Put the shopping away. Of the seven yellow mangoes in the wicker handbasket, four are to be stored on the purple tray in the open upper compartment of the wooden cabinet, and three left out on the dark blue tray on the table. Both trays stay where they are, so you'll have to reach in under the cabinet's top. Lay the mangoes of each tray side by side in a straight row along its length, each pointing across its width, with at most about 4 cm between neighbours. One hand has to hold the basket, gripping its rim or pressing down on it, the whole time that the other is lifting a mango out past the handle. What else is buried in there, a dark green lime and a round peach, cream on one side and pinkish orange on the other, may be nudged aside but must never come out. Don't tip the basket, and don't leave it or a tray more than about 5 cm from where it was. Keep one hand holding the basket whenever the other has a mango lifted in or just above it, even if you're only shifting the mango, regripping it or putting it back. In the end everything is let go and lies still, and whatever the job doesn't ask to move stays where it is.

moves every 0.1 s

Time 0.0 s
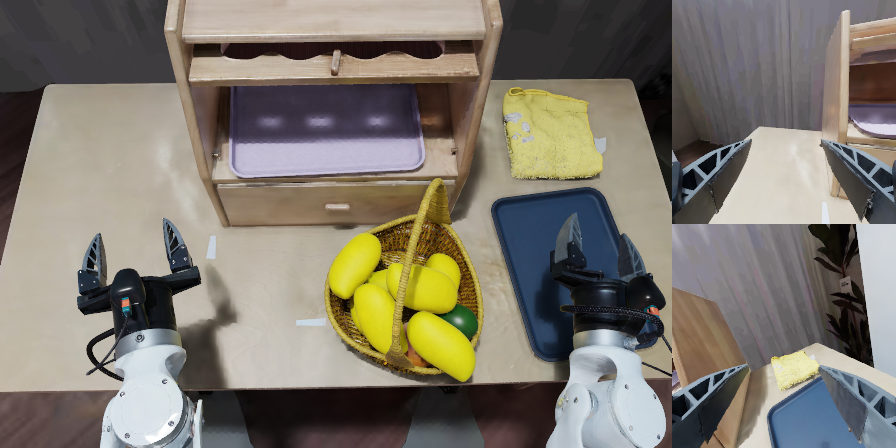C565 R596671330518506598592535481082e557667191 L434667327472513595596505528083e451665187

R496501495499497498500 L505503500498502497460
R492501490499494496500 L511507500495505493460
R487503483498491493500 L517509500493507489464
R484503479497489491500 L520510500491508487483
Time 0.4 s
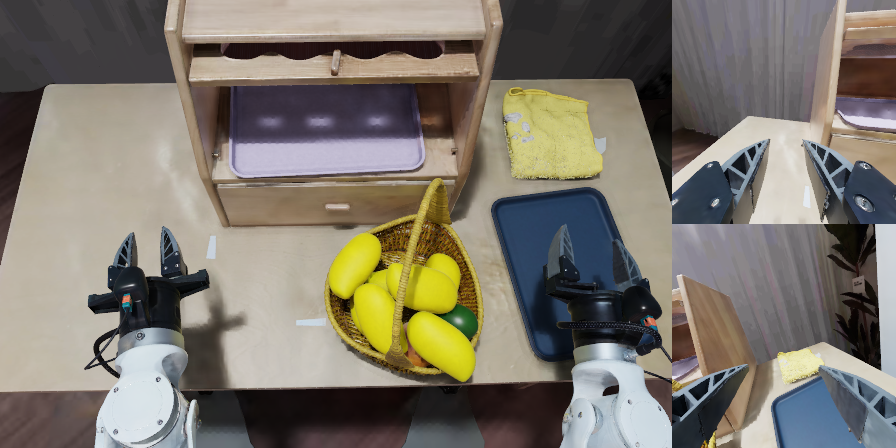C565 R591671325508506599595528491082e560664186 L440671327482524595598495520036e451666187

R482504477497487490500 L522510500491508486494
R482504476497487489500 L522509500491508486500
R482505475496487489500 L523510500490509486500
R481504476496487490500 L522509500490509486500
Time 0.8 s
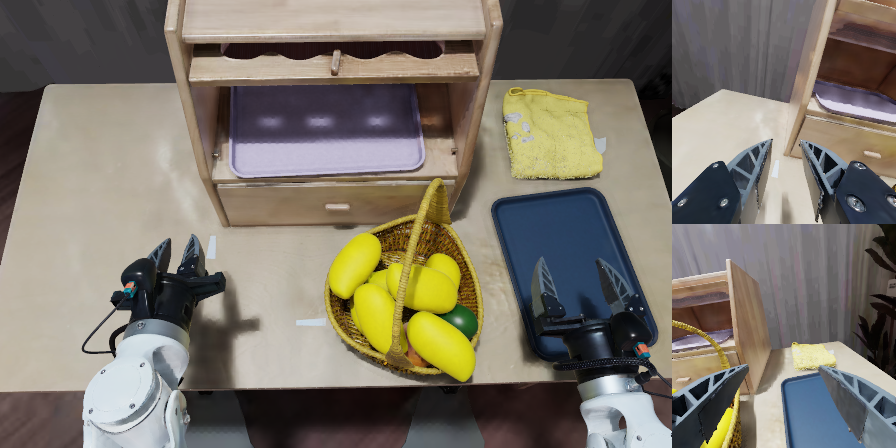C565 R583672316490511599599514508082e566657176 L450676326501541591597477509033e453667190

R482504476497487490500 L522509500490509486500
R482504476497486489500 L523510499490509486500
R482504475496486489500 L525511497490508486500
R481503476497487490500 L527511495490508486500
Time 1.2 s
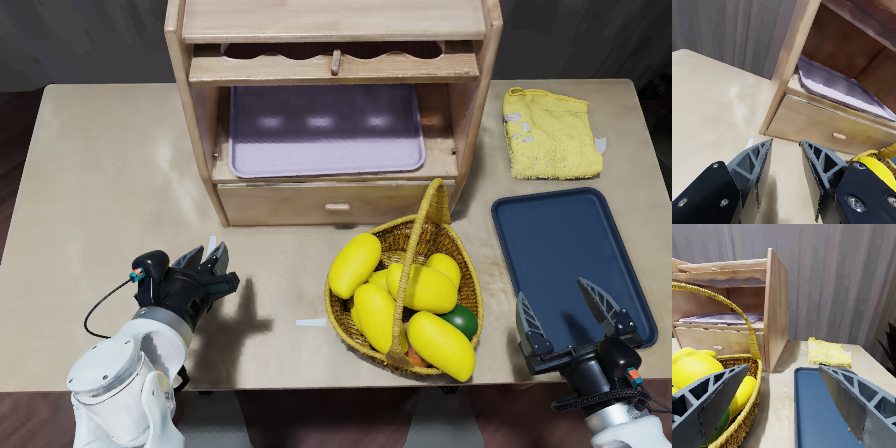C565 R575674307473517595596501527082e572649169 L461681325522552583591458502033e455669196

R481504476497487490500 L530510492490507486500e496503508
R481504476496486490500 L530510490491505487500e480502502
R481503476497486490500 L531509485490504490500
R481504476497486490500 L531507482490504491500
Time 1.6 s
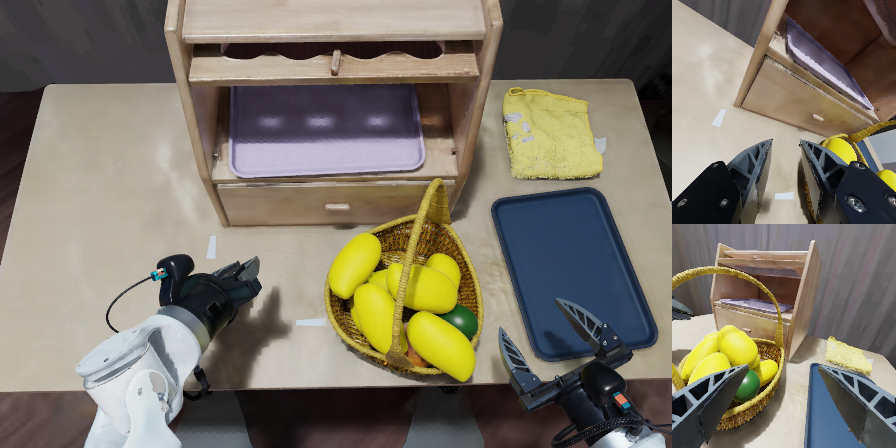C565 R567675297458526587588489546082e577641164 L474685320537558573582443503033e451670198

R480505476497487490500 L530502479489504492500
R480504477497487489500 L528501477487504494500
R479505477496486490500 L528497477487503497500e491502508
R480504479497486491500 L526495478488502499500e502502509
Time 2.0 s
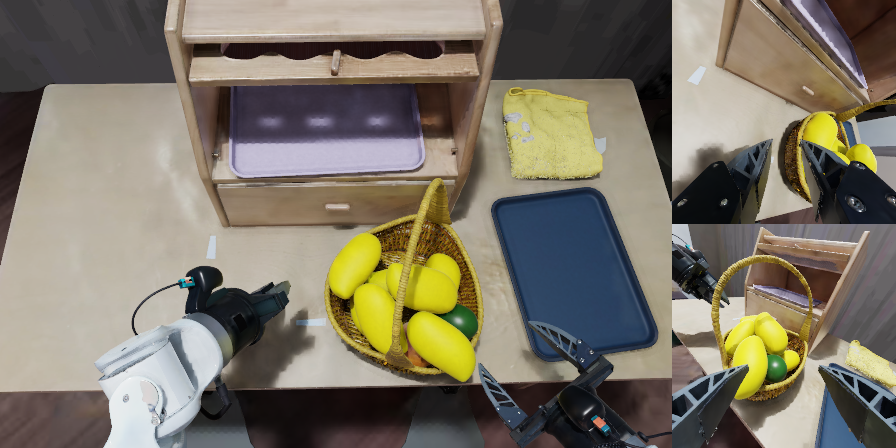C565 R558677288446536576575480563082e581634161 L485686310544568559578438512033e448670199

R488502487498492494500 L517495487494502499500
R490502490498493495500 L514495491495500500500
R489504490498492495500 L515498489493499501500e496502509
R489503490499493495500 L518496489494499500500e486502511
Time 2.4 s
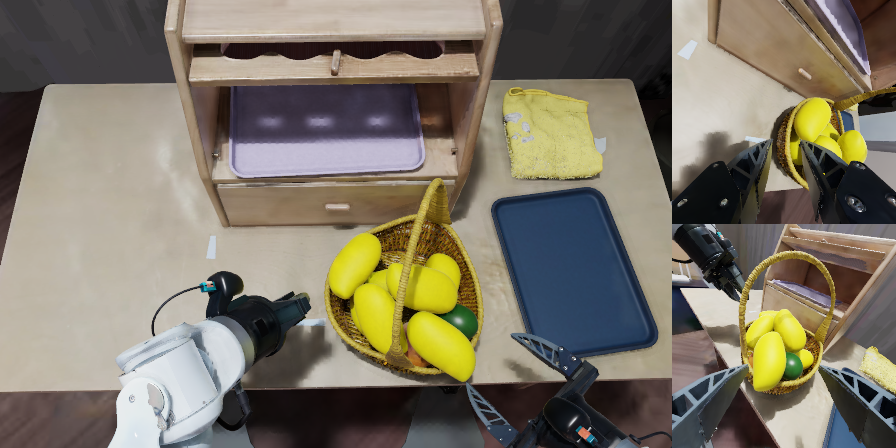C565 R554678284441542569566476571082e584631161 L491685305544573552578440519033e448670202

R493502494499496497500 L508499494497500501500
R492503498499497498500 L507501498499500500500
R492506501499497498500 L506505499498499501500e482500508
R491505503 L508507499e476499511
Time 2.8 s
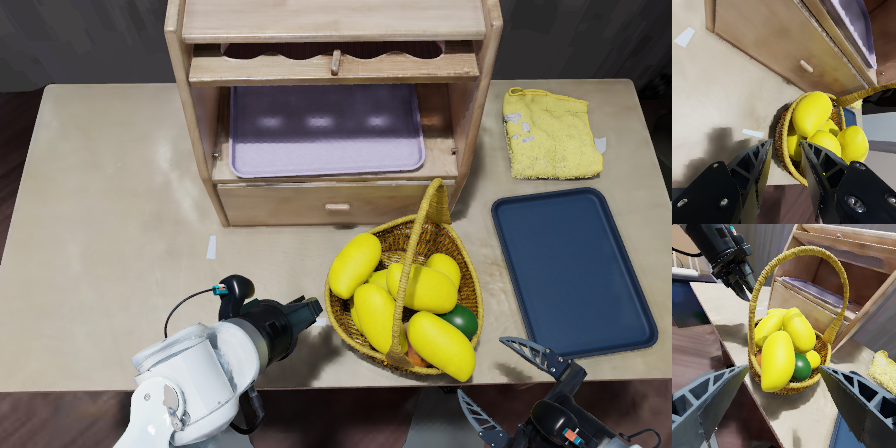C565 R551680283440545566562475574082e586631162 L494686304543575550578441522033e444671204

R493504503500498499500 L506506500499501501500
R493504502 L506505499498500501500
R494504502500498498500 L505505499e488499509
R494504502 L506504500e484499509
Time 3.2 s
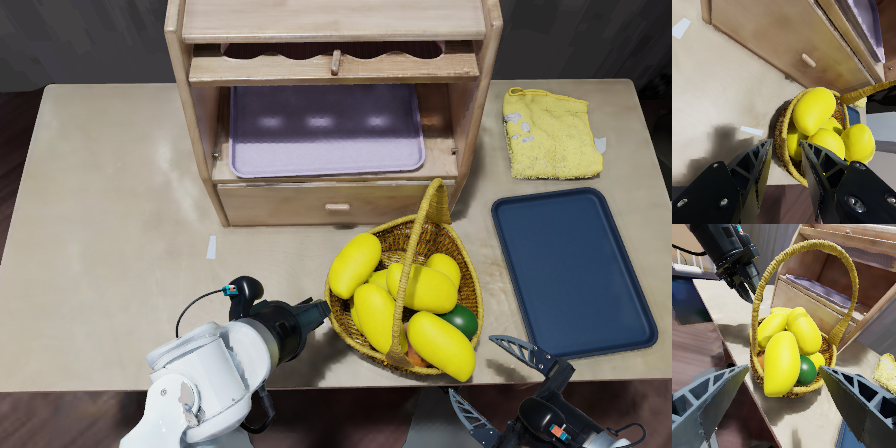C565 R548681283439546564560474576082e587632163 L496688303542577549579443523033e439670207

R495503502 L504504500499500500500
R497501501 L502502500
hold
hold
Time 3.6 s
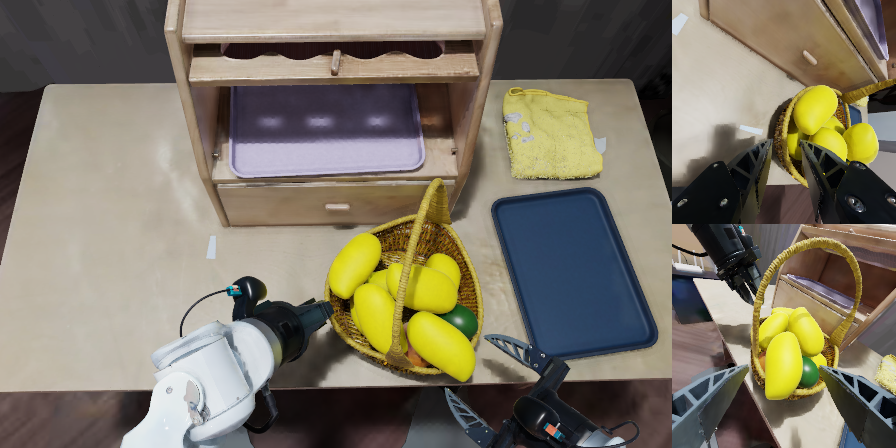C565 R547682284439547564560474576082e588633164 L497689303542577548579443523033e438670208

hold
R495507507501499498500 L504507503499501501500
R489513514501498497500 L507514505498501501500
R486515515 L509517506
R488512514501499500500 L507516506
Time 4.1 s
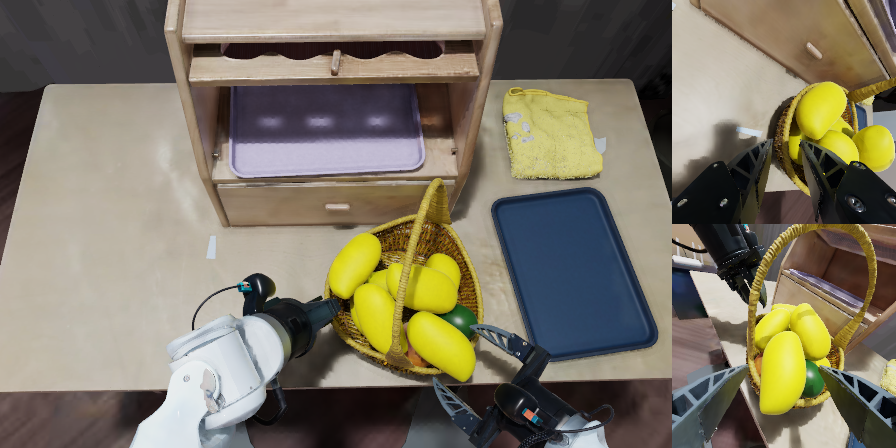C565 R544687288439548564558471576082e590637169 L499694305542578546579444524033e438671210

R490511511 L506513505499500501500e495500508
R494506506501499500500 L503507502e494499507
R495505505 L502506502
R496506506 L503507502
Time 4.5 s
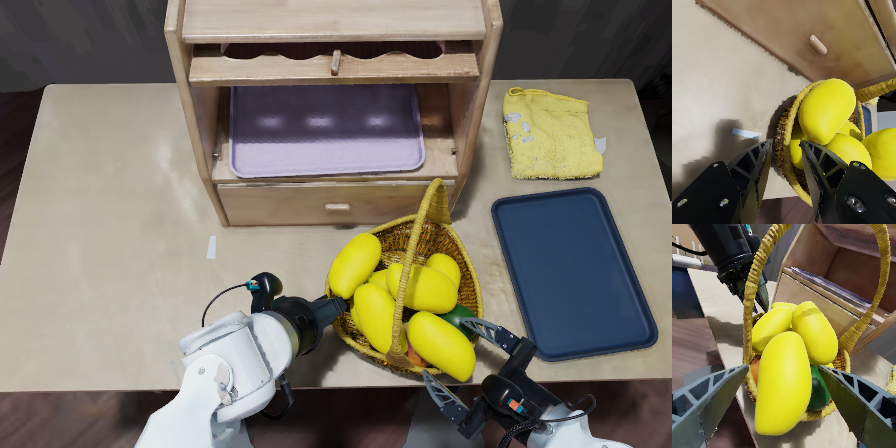C565 R541689291439547564557470577082e590641172 L501697306541579546580445524033e437671212

R495506506 L502507502
R496505505 L502506502
R497503503 L501504502
R498503503 L501504502
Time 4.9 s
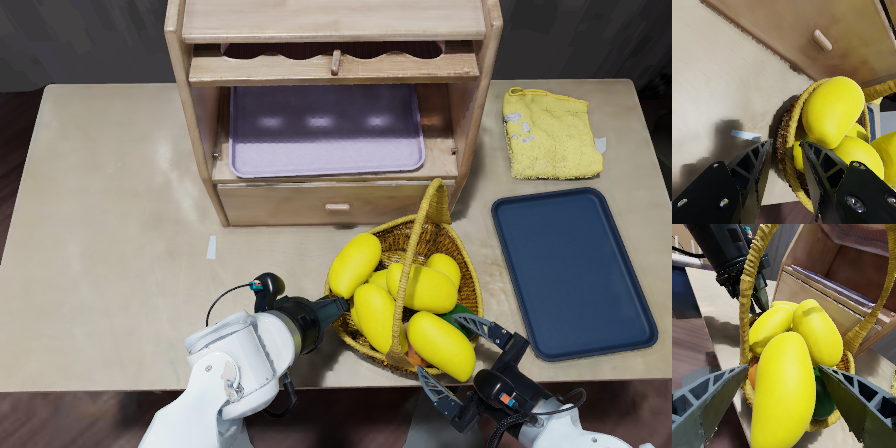C565 R540691293439547564557470577082e590643174 L501700307541579546580445524033e437671212

R498504504 L502505502
R499503503500500499460 L503503501500501500468
R500501501500500499460 L504501501500501500468
R500500500500500500474 L503500501500500500482
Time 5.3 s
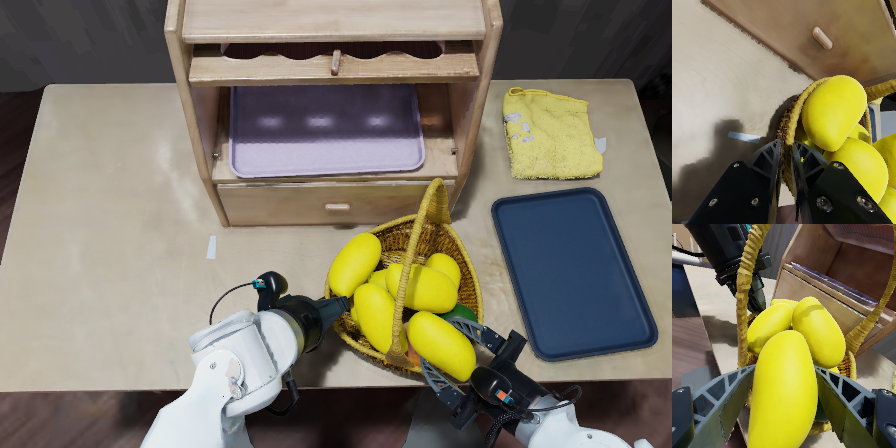C565 R539692294439547564557470577060e590643175 L502701308541579546580445524010e438671213

R499500500500500500483 L501501500500500500491
R500500500500500500484 L501501500499500499491
R500500500500500500484 L501500500499500499491
hold
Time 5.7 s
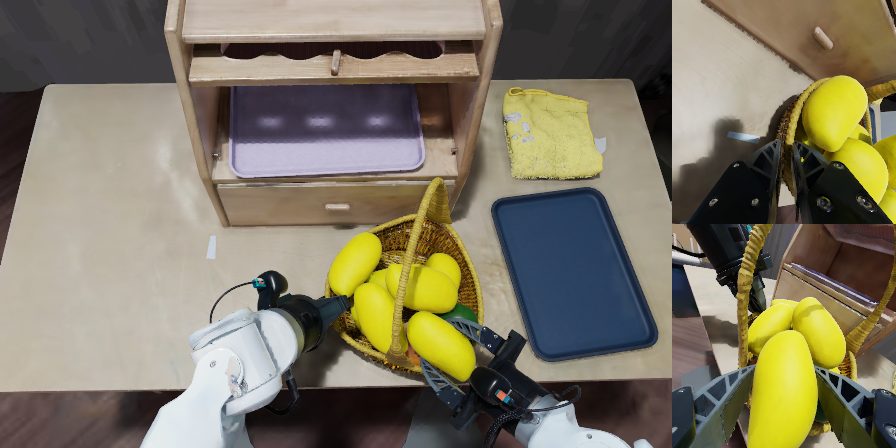C565 R539692294439547564557470577059e590643175 L502701308541579545580445524011e438671213

hold
hold
R500487499500500501490
R501474498500499502490
R502457496499498506490
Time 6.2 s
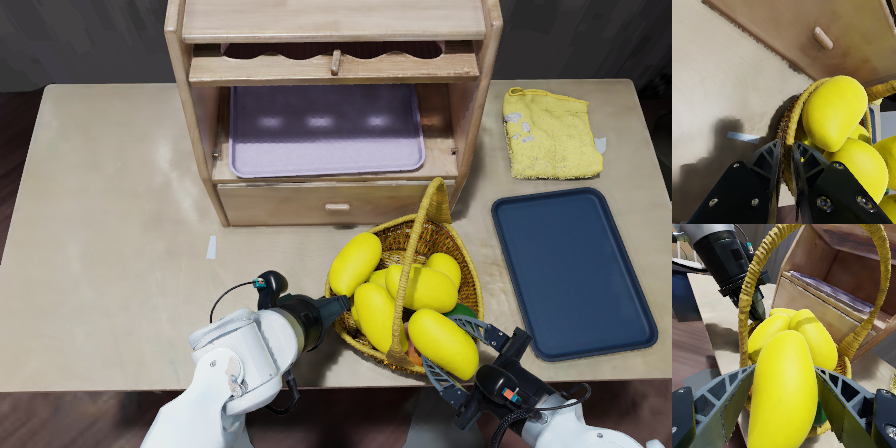C565 R539684293437546563557473577059e591642174 L502701308541579545580445524011e438671213

R503448495498498509490
R503443500497498511490
R502443504496498513490
R500443516496499512490
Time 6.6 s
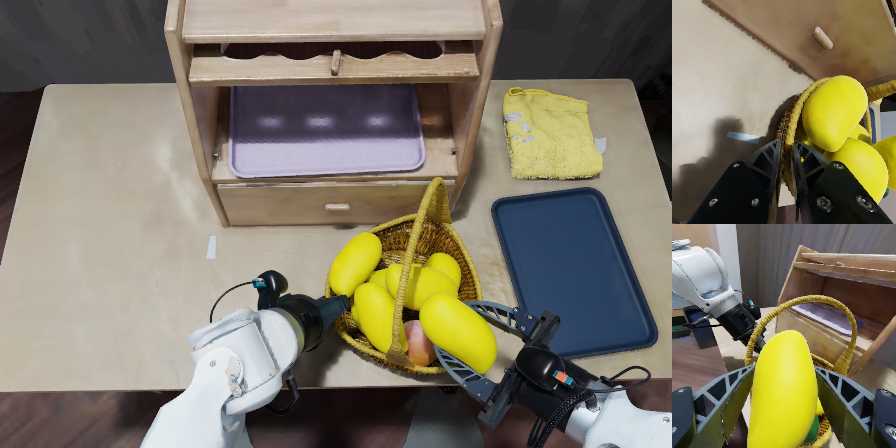C565 R539663293427537558559490580059e593642177 L502701308541579545580444524011e438671213

R498446524495500511490
R493452528495501509490
R491459530495502507490
R487468529496502506490
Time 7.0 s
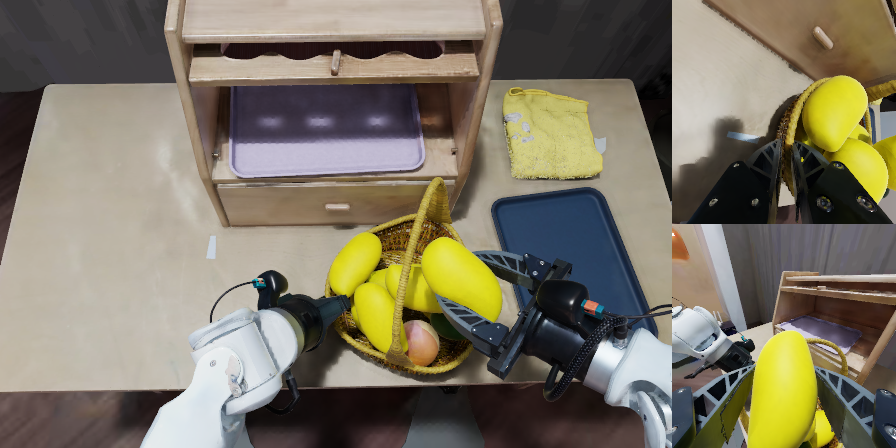C565 R536645304424533556561506579059e599648193 L502701308541579545580444524011e438671213

R485474528496502505490
R481481526496503505490
R479483527496504505490
R476488526496505504490e499506539
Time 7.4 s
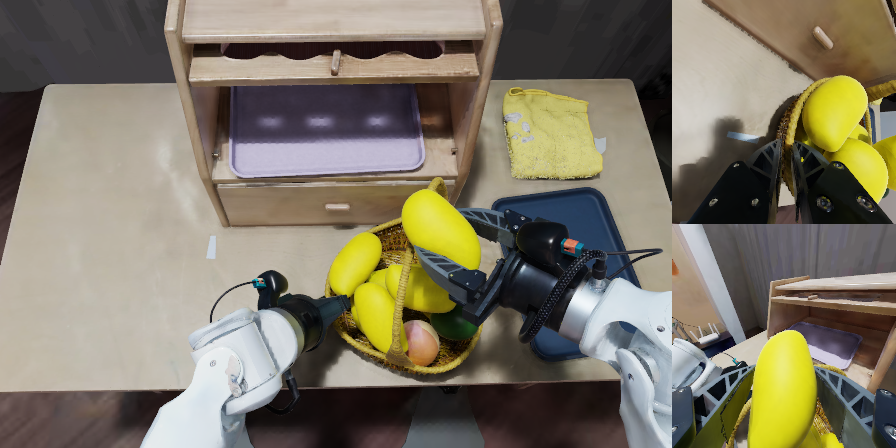C565 R529638315426532559566516574059e598654211 L502701308541579545579444524011e438671213

R474490526497505503490e498504539
R473497523496505502490
R472497523496506503490
R470499522496507502490e483508535
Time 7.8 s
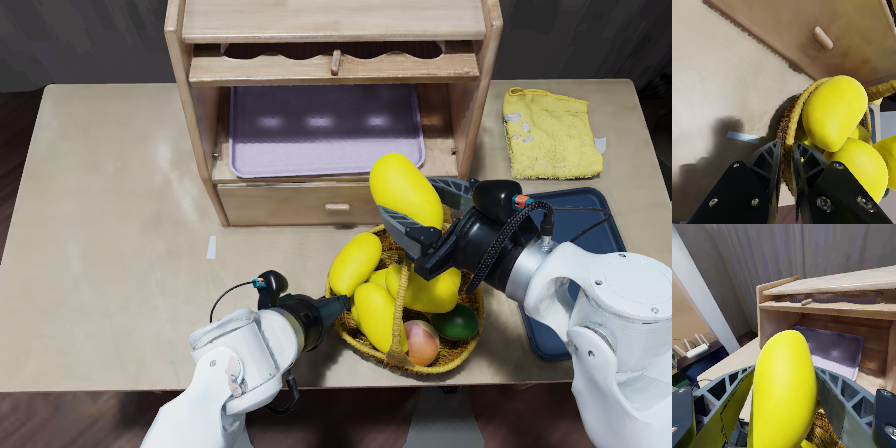C565 R520638325432534564572522565059e592658225 L502701308541579545579444524011e438671213

R470502522496507501490e487503534
R470506521496507500490
R469506521496508500490
R468508519496508499490e469507528
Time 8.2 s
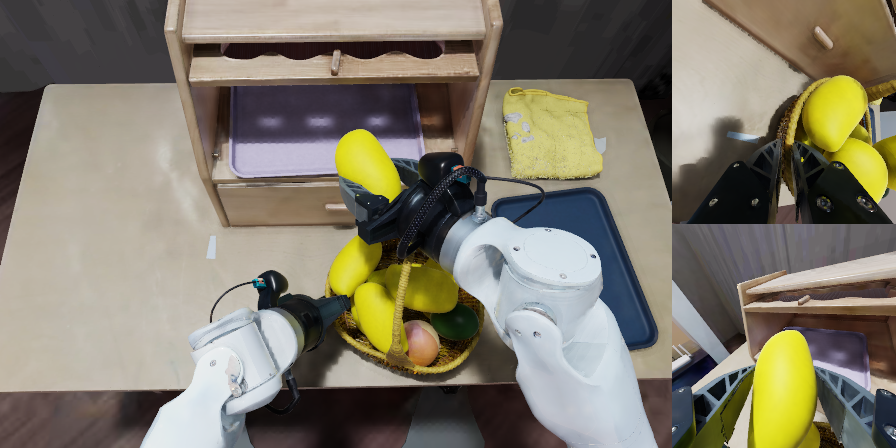C565 R510641335441539571581525553059e583661237 L502701308542579545579444524011e438671213

R469509518497509499490
R469511518496509499490
R469512518496509499490e469501525
R469512518496509498490e475495526
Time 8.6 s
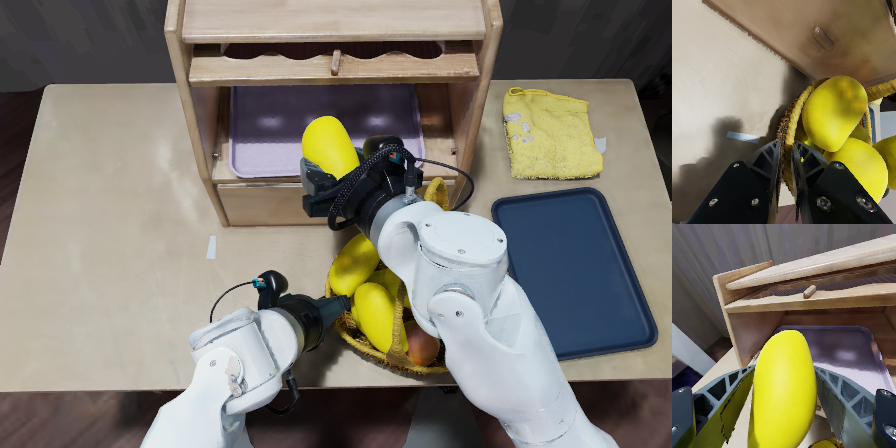C565 R499646343454544577589525539059e569662247 L502701308542579545579444524011e438671213

R470514517496509496490
R468513517496509497490
R469513517496510498490e470491524
R470513517496509498490e474487525
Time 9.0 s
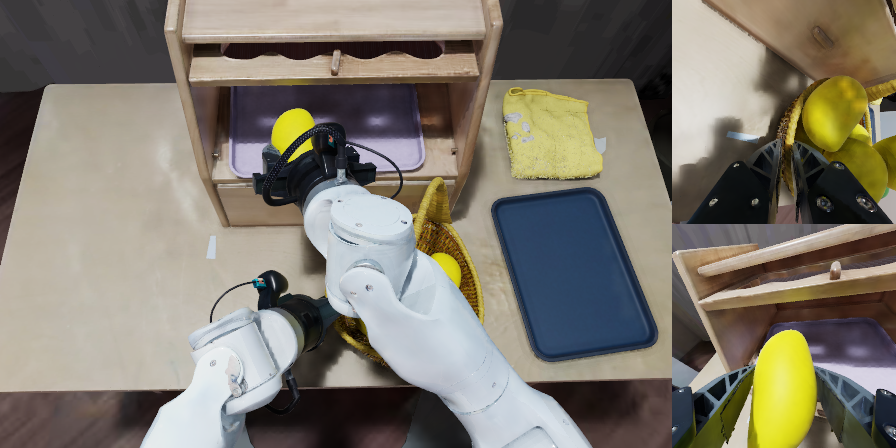C565 R488652351468551580594523524059e557660255 L502701308542579545579444524011e438671213

R471514518496509496490
R471514518496509496490
R470514518496509497490
R474515520496509497490
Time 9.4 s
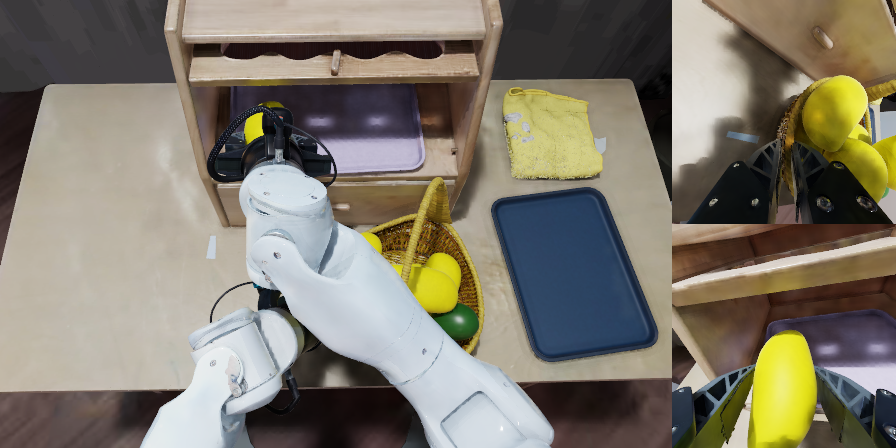C565 R478658358482556580598519509059e543655262 L502701308542579545579444524011e438671213

R476515520496507497490
R485509513498504498490
R490508512499502499490
R492509515
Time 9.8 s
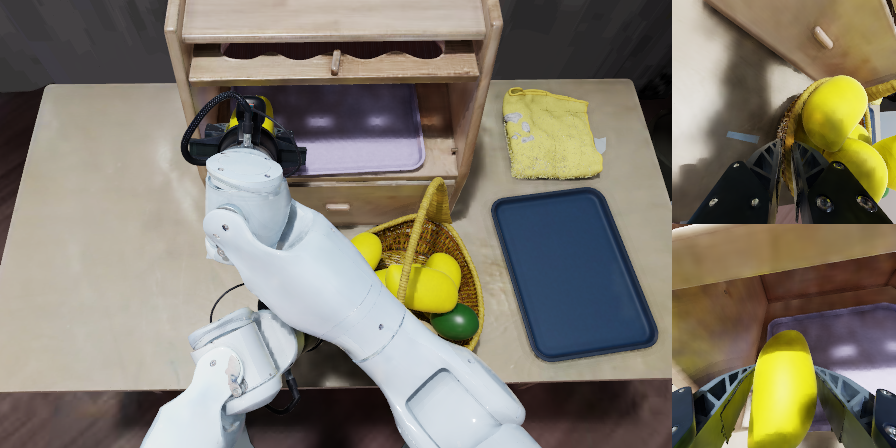C565 R473662365488559580598517503059e535650266 L502701308542579545579444524011e438671213

R494508513500501500490
R497508510
R497508507
R498508506
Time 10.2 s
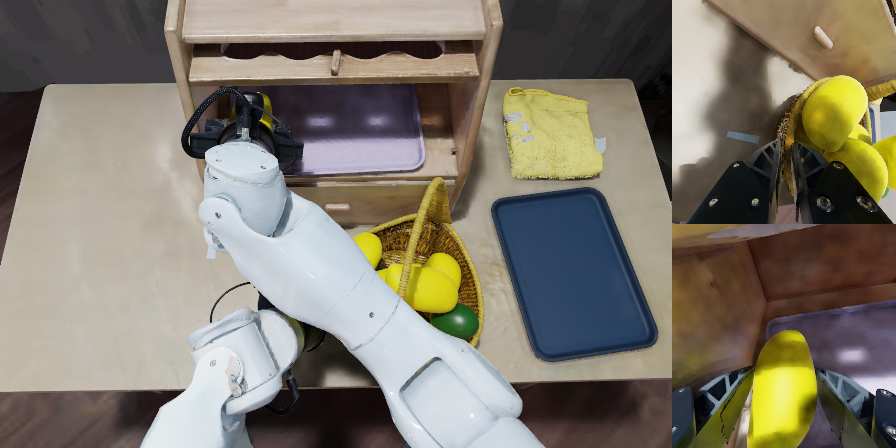C565 R472666369488559580598517502059e534648268 L502701308542579545579444524011e438671213

R498506505
R498505505e502494506
R497504505e502494506
R500504506
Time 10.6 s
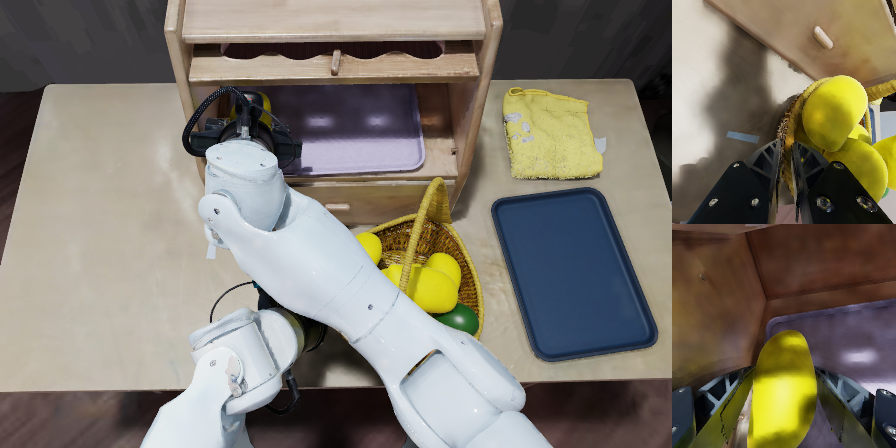C565 R471668371488559580598517502059e535646269 L502701308542579545579444524011e438671213

R500505504
R500503502500500500514
R500502500500500500509
R499502500500500500505
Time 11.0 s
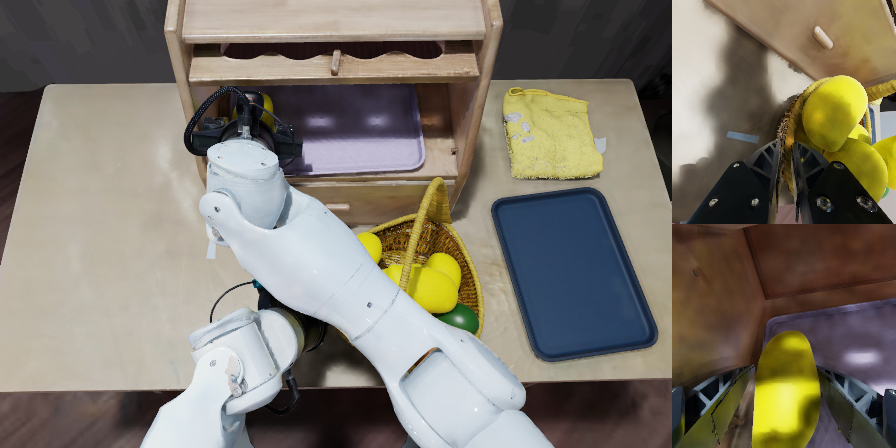C565 R471669372488559580598517502068e535646269 L502701308542579545579444524011e438671213

hold
hold
hold
hold
